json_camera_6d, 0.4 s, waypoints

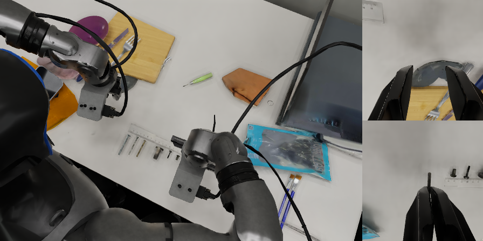R 30 90 712, -3 29 96, -93 -35 8, 3. L -167 -61 757, -3 29 96, -96 -28 5, 34. Camera 756, 0 -35 -94
{"right": {"position": [0.030, 0.090, 0.712], "rotation": [-0.358, 0.891, -0.280, -0.933, -0.350, 0.077], "gripper": 0.003}, "left": {"position": [-0.167, -0.061, 0.757], "rotation": [-0.282, 0.917, -0.282, -0.959, -0.278, 0.053], "gripper": 0.034}}

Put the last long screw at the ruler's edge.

{"right": {"position": [0.002, 0.079, 0.717], "rotation": [-0.358, 0.888, -0.289, -0.933, -0.353, 0.072], "gripper": 0.000}, "left": {"position": [-0.174, -0.085, 0.759], "rotation": [-0.249, 0.918, -0.308, -0.968, -0.246, 0.051], "gripper": 0.042}}
